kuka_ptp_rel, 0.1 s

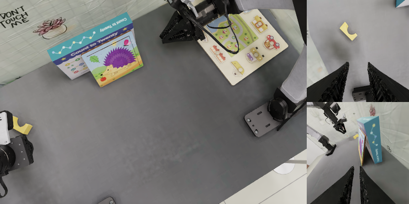R joints 4 107 52 -13 -74 -42, 320 -124 102, 4 96 -27, 90 -15 -41, 16. L joints 9 74 53 -58 6 22, 242 332 114, 20 -8 -98, -23 -97 3, 46. Camera 66 62 801, 17 -10 -98, -50 -86 0

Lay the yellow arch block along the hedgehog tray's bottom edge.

R: PTP_REL {A1 -1.08, A2 -2.06, A3 -0.53, A4 -2.47, A5 1.24, A6 -0.34}
L: PTP_REL {A1 2.17, A2 2.13, A3 0.16, A4 2.05, A5 2.97, A6 4.88}
L: GRIP(86.8)
